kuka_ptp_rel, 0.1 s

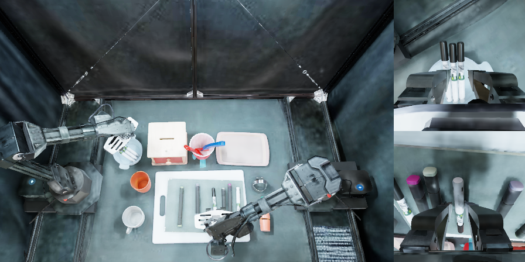R joints 24 27 6 -20 68 -58, -95 -75 29, 35 -5 -93, -1 100 -6, 13. L joints 29 -5 39 23 69 -130, 167 295 92, 21 35 -91, 84 -54 -1, 25. Camera -239 -4 1061, 42 -1 -91, -1 -100 0

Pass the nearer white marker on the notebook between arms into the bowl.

R: GRIP(0.0)
L: PTP_REL {A1 -0.92, A2 -1.22, A3 -1.00, A4 -1.08, A5 1.34, A6 1.92}
L: GRIP(42.8)
